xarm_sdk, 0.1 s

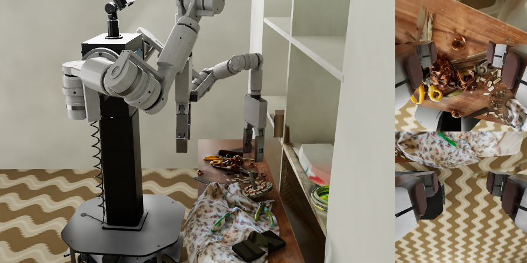R 331 -428 355, -2 -1 -100, 1 -100 1, 101. L 573 182 62, 0 -1 -100, 41 -91 1, 102. Camera 514 -1776 889, -10 93 -34, 99 10 0
right.set_servo_cartesian([331.0, -428.1, 354.8, 179.6, 1.1, 0.5])
right.set_gripper_position(850)
left.set_servo_cartesian([573.3, 182.3, 61.6, 179.5, 0.5, 24.3])
left.set_gripper_position(850)

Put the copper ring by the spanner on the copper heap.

right.set_servo_cartesian([331.1, -428.1, 354.8, 179.6, 1.0, 0.5])
left.set_servo_cartesian([573.4, 183.7, 60.7, 179.8, 0.2, 24.5])
left.set_gripper_position(843)
